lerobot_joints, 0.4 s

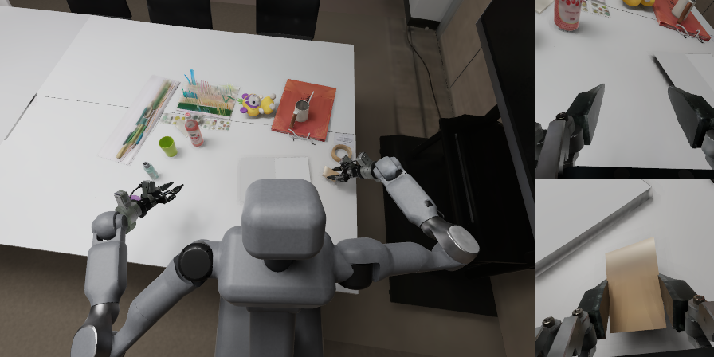R joints -27 15 -17 96 42 -25 -45, 490 -266 44, 33 56 -76, 87 -50 1, 45. L joints 128 -43 -94 -117 -72 31 40, 341 406 182, 76 -48 -45, -34 -87 36, 58. Camera -155 27 1206, 46 1 -89, 3 -100 1
{"right_j1.pos": -26.7, "right_j2.pos": 15.0, "right_j3.pos": -17.2, "right_j4.pos": 96.3, "right_j5.pos": 42.4, "right_j6.pos": -24.7, "right_j7.pos": -44.9, "right_grip.pos": 50, "left_j1.pos": 128.0, "left_j2.pos": -42.9, "left_j3.pos": -94.0, "left_j4.pos": -117.1, "left_j5.pos": -71.8, "left_j6.pos": 31.2, "left_j7.pos": 40.0, "left_grip.pos": 66}

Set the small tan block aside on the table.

{"right_j1.pos": -29.2, "right_j2.pos": 15.4, "right_j3.pos": -18.4, "right_j4.pos": 94.2, "right_j5.pos": 42.1, "right_j6.pos": -21.5, "right_j7.pos": -43.0, "right_grip.pos": 5, "left_j1.pos": 132.9, "left_j2.pos": -38.7, "left_j3.pos": -93.7, "left_j4.pos": -122.6, "left_j5.pos": -82.3, "left_j6.pos": 33.3, "left_j7.pos": 28.2, "left_grip.pos": 58}
